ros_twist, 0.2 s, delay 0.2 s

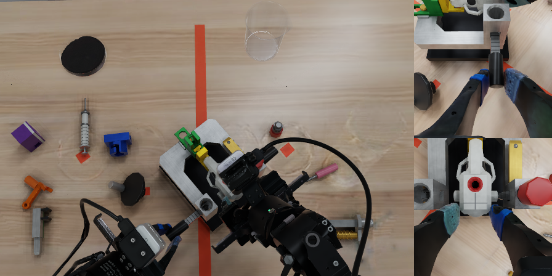R 267 -57 90, 46 32 -83, 60 -80 2, 32. L 211 45 86, 52 -67 -53, -79 -61 -1, 15. Camera 129 -4 816, 30 -1 -95, -4 -100 0

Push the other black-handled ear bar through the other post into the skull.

right_twist: {linear: {x: 0.000, y: 0.000, z: 0.000}, angular: {x: 0.00, y: 0.00, z: 0.00}}
right_gripper: {position: 0.000}
left_twist: {linear: {x: 0.018, y: -0.023, z: 0.005}, angular: {x: -0.02, y: 0.00, z: 0.01}}
left_gripper: {position: 0.000}
